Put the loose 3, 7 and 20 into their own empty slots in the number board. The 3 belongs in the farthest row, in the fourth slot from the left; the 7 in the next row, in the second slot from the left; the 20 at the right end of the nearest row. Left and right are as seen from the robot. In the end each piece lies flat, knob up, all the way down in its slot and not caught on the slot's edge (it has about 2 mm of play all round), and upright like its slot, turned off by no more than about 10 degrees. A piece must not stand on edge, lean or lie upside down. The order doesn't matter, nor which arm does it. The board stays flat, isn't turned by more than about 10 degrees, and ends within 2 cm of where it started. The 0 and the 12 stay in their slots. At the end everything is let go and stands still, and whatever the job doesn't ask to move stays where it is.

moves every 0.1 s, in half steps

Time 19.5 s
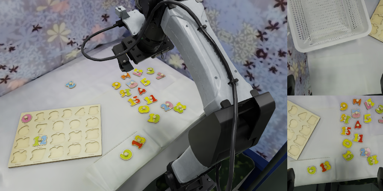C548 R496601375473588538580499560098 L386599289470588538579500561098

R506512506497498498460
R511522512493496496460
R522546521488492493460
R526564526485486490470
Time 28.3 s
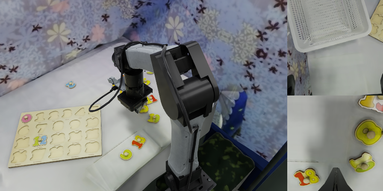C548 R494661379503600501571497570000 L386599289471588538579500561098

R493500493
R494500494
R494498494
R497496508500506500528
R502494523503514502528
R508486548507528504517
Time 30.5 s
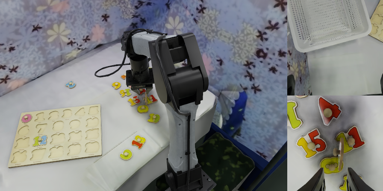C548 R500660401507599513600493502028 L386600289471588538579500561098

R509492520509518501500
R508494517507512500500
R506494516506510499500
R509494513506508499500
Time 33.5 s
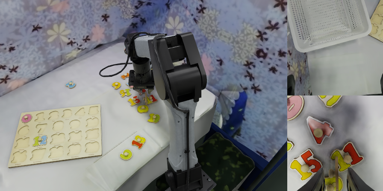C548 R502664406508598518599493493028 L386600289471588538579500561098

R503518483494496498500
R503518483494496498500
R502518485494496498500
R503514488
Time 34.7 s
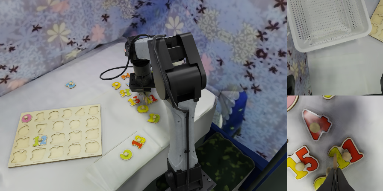C548 R503667404509598516600492495003 L386600289471588538579500561098

hold
hold
R497456505513500506499
R495412511525500509499
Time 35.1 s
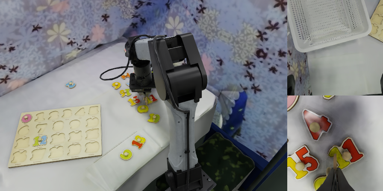C548 R503667404509598517600492495003 L386600289471588538579500561098

R481406497521502516499
R466412486512504522499
R452448460499510528499
R436472448492512535499
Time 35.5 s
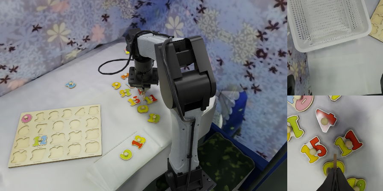C548 R500657401500598521600501492003 L386600289471588538579500561098

R428482442492514540499
R429486441490516541499
R432490447492518540499
R435492449492518540499
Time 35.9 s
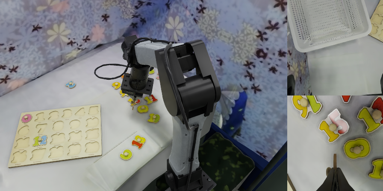C548 R492660391485598515597517485003 L386600289471588538579500561098

R441494455494518536499
R446496459495516535499
R450496463496516533499
R457498468495514530499
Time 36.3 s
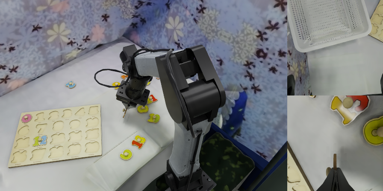C548 R485664385471595514592531477003 L386600289471588538579500561098

R467490477496510521499
R471490482497508519499
R471488489500508519499
R474488488499506516499
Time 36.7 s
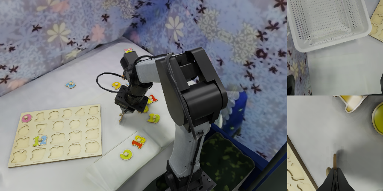C548 R483666383465593513589537472003 L386600289471588538579500561098

R478488491500506514499
R478488493500506514499
R480488494501506513499
R482490495501504513499
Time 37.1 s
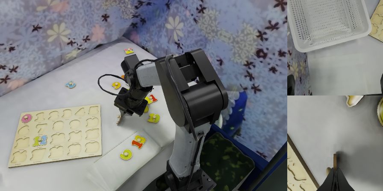C548 R481668382461591514585542469003 L386600289471588538579500561098

R484494495500504512499
R487496494499502509499
R491496492498502506499
R493496493
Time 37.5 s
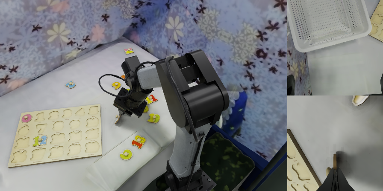C548 R480668382457589516583546469003 L386600289471588538579500561098

R495496492
R495496492
R495496492
R497496493
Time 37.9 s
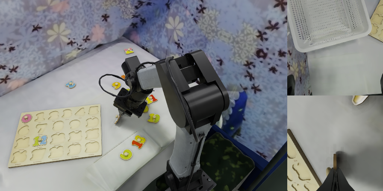C548 R480668382457589516583546468003 L386600289471588538579500561098

R496496495
R496496495
R496496495
R496496495
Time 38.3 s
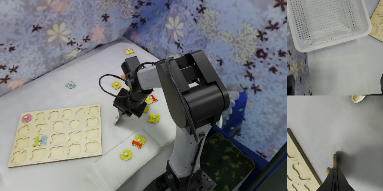C548 R480668381457589515583546468003 L386600289471588538579500561098

R498496499
R499496502
R499496502
R499496502
R498496503
R500496504
R500496504
R500496504
R500496504
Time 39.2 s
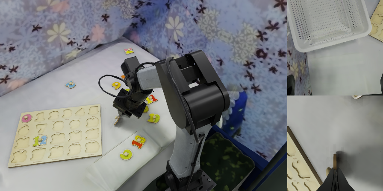C548 R480668381457589514583546468003 L386600289471588538579500561098

R500496504500500500540
R500496504500500500540
R498496506502500501540
R497494508502500501526
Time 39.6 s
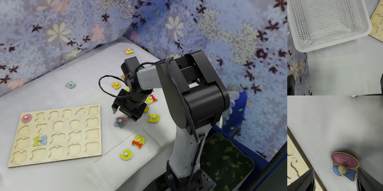C548 R480668380457589514583545467057 L386600289471588538579500561098

R497494508502500501517
R497496508
R497494508
R498496506
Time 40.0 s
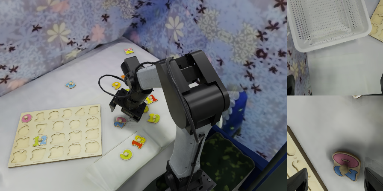C548 R479668381457589514583546468067 L386600289471588538579500561098

R500498504
hold
hold
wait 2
R498474506510500504462
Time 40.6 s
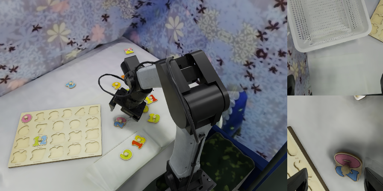C548 R479667381456589514583546468057 L386600289471588538579500561098

R495444511518500509462
R497446505516494505482
R499466497507488497500
R504490490498476485500
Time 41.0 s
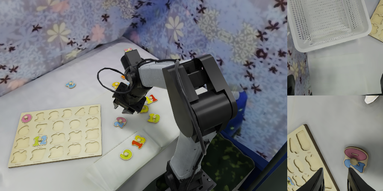C548 R479660381455588517583548472030 L386600289471588538579500561098

R504498490495466478500
R502510497497458472500
R502522497499452468500
R502526497500450467500
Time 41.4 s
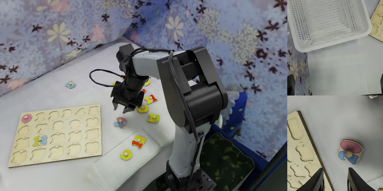C548 R479660379463593504592537485030 L386600289471588538579500561098

R506528499503450466500
R506526502505450465500
R508524503506450464500
R511524502506450464500
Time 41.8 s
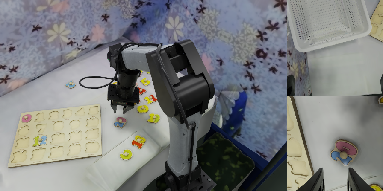C548 R479662379477597497597523508030 L386600289471588538579500561098

R510524504507450462500
R512524503508454465500
R511520505509458468500
R514518504507468474500
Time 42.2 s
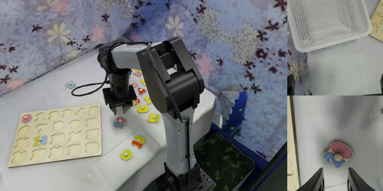C548 R479663379492600496595509528030 L386600289471588538579500561098

R512518503507474478500
R512516500503484483500
R510514499501488487500
R507514500499492490500
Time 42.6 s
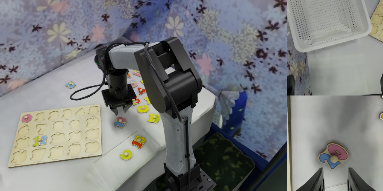C548 R479664380496600498594504535030 L386600289471588538579500561098

R506514499499494490500
R506514499498494492500
R505510496500496493500
R503506499
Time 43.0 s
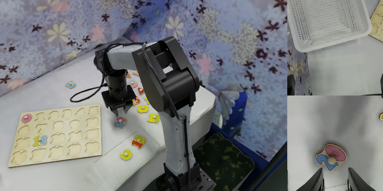C548 R480665380500600498593501537030 L386600289471588538579500561098

hold
hold
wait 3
R498510492
R495518485
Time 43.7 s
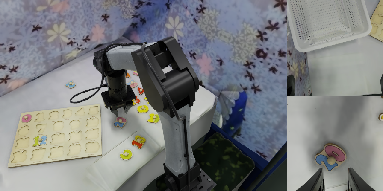C548 R480665380500600499593500538030 L386600289471588538579500561098

R497528482
R500532481
R505526484
R506524487497504498500
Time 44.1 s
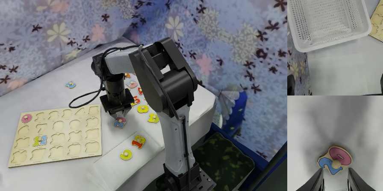C548 R479668378500600499592500539030 L386600289471588538579500561098

R506524490
R506522490497504498500
R507522488497504498500
R506522490
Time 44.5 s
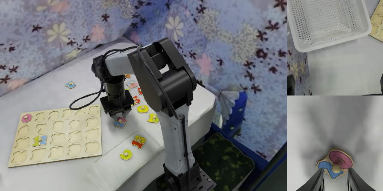C548 R479670379500600499592500539030 L386600289471588538579500561098

R507522488497504498500
R507520488497504498500
R506516490497504498500
R506514490496504500500
